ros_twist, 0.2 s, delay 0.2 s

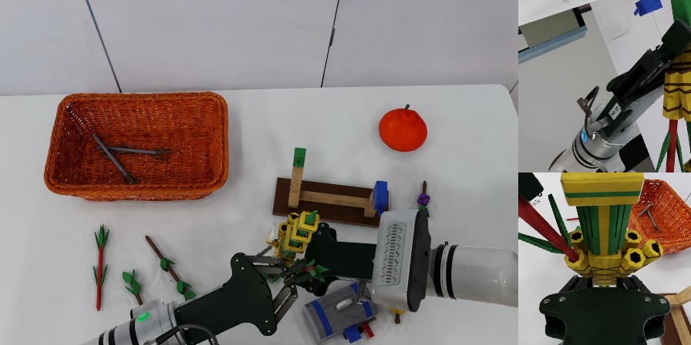R 334 -42 153, 29 81 -51, 96 -24 15, 24. L 277 -55 261, 36 -92 17, 82 40 40, 5. Camera 110 -6 764, 50 -1 -87, -2 -100 0

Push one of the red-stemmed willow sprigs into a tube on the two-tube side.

right_twist: {linear: {x: 0.001, y: -0.003, z: -0.002}, angular: {x: 0.00, y: 0.00, z: 0.00}}
right_gripper: {position: 0.000}
left_twist: {linear: {x: 0.009, y: 0.005, z: -0.018}, angular: {x: 0.00, y: 0.00, z: 0.00}}
left_gripper: {position: 0.000}
